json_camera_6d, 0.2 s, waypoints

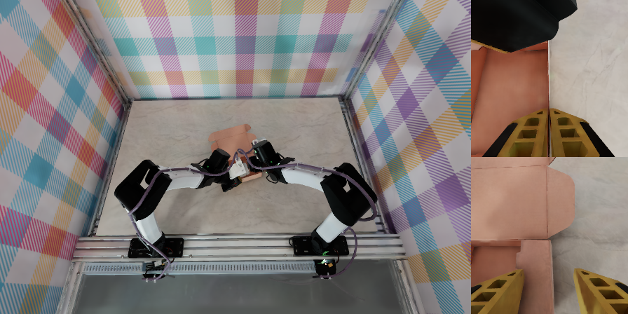R 94 10 1022, -22 -17 96, 95 -28 16, 49. L 15 96 1015, 64 19 74, 31 82 -48, 1. Camera 963, -1 -50 -86
{"right": {"position": [0.094, 0.010, 1.022], "rotation": [-0.241, -0.946, -0.218, 0.946, -0.279, 0.164], "gripper": 0.049}, "left": {"position": [0.015, 0.096, 1.015], "rotation": [0.700, -0.543, -0.464, 0.314, 0.817, -0.483], "gripper": 0.001}}

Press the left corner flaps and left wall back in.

{"right": {"position": [0.098, 0.022, 1.038], "rotation": [-0.256, -0.946, -0.198, 0.946, -0.288, 0.149], "gripper": 0.048}, "left": {"position": [0.015, 0.096, 1.014], "rotation": [0.699, -0.543, -0.465, 0.313, 0.817, -0.484], "gripper": 0.000}}
